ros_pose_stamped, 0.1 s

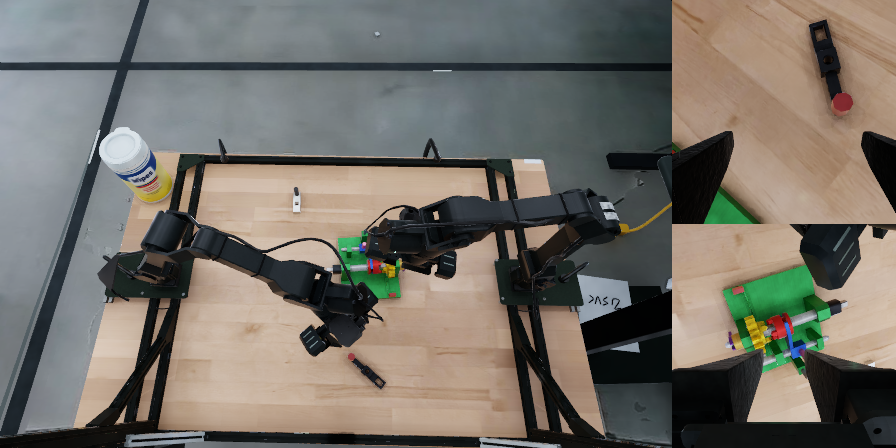R -20 -109 211, 5 28 -96, 16 94 29, 33. L -146 -16 88, -28 -45 -85, -63 75 -20, 78. Camera -290 17 1021, 41 1 -91, 1 -100 0
right_pose: {position: {x: -0.0203, y: -0.1089, z: 0.2114}, orientation: {x: 0.083, y: 0.986, z: 0.143, w: 0.016}}
right_gripper: {position: 0.0332}
left_pose: {position: {x: -0.1464, y: -0.0165, z: 0.0880}, orientation: {x: 0.303, y: -0.912, z: 0.177, w: 0.211}}
left_gripper: {position: 0.0777}

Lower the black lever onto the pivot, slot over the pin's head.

right_pose: {position: {x: -0.0807, y: -0.0852, z: 0.2233}, orientation: {x: -0.074, y: 0.984, z: 0.147, w: 0.062}}
right_gripper: {position: 0.0391}
left_pose: {position: {x: -0.1737, y: -0.0030, z: 0.0710}, orientation: {x: 0.335, y: -0.883, z: 0.140, w: 0.297}}
left_gripper: {position: 0.0787}
